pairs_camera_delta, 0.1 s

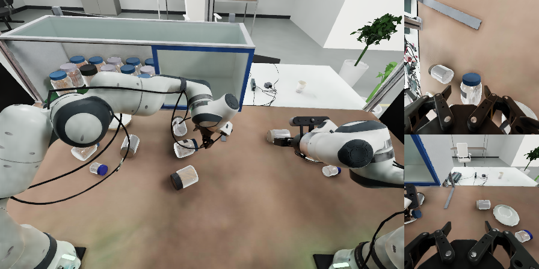R 354 24 789, 0 -6 100, 100 -1 0, 88. L -19 20 983, -37 40 84, 39 89 -26, 87. Camera 822, 3 -71 -71

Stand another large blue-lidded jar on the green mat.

R: position x=+0 y=+0 z=+0 | L: position x=+6 y=+9 z=+3 rotation rx=-1.7 ry=-1.8 rz=+2.4 grip=+1
